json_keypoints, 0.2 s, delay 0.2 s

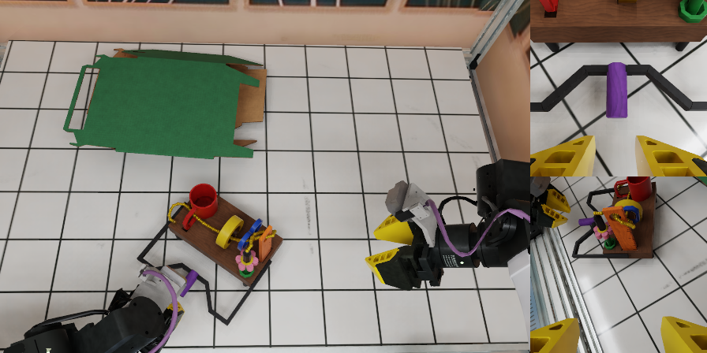R 193 -205 227, 18 76 -63, 86 -43 -29, 50. L 148 119 79, 53 -38 -76, -59 -81 -1, 26. Camera 1 -4 859, 44 -5 -90, -3 -100 5
{"right": {"points": [171.8, -296.2, 301.6, 163.0, -189.9, 236.5, 222.6, -220.0, 216.6]}, "left": {"points": [84.8, 165.2, 169.7, 134.8, 100.7, 78.8, 162.1, 137.7, 79.1]}}

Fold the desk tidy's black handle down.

{"right": {"points": [171.6, -296.0, 301.7, 162.7, -189.7, 236.7, 222.3, -219.7, 216.7]}, "left": {"points": [85.1, 164.3, 170.8, 135.9, 98.8, 81.1, 162.9, 135.9, 81.0]}}
